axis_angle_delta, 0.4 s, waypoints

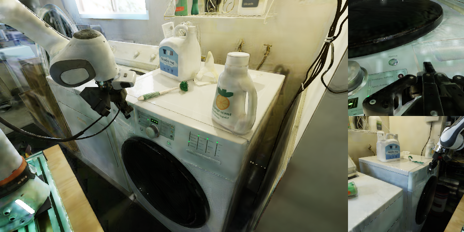R 407 -4 -39, 23 15 -96, -4 99 14, 0. Camera 162 -583 352, 55 62 -56, 74 -68 -3

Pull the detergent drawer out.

position: 0.6 6.0 7.1; rotation: -0.81 0.53 0.26 6.9
